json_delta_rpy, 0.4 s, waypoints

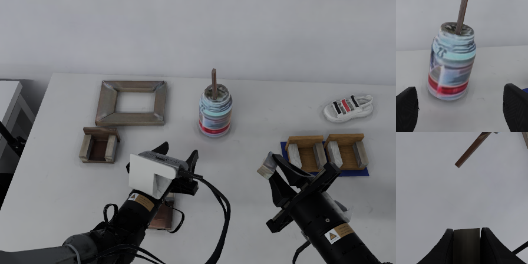R 278 -74 255, 86 50 -10, -38 51 -77, 17. L 350 97 154, 90 -39 -19, -36 -92 18, 60. Camera -5 38 762, 56 3 -83, 6 -100 0

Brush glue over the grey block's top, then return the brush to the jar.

{"right": {"position": {"x": -9.7, "y": -4.3, "z": 48.3}, "rotation": {"roll": 11.6, "pitch": -9.5, "yaw": -1.0}, "grip": 0.00}, "left": {"position": {"x": 99.4, "y": -41.5, "z": 38.6}, "rotation": {"roll": 6.4, "pitch": -13.5, "yaw": 0.8}, "grip": 0.67}}
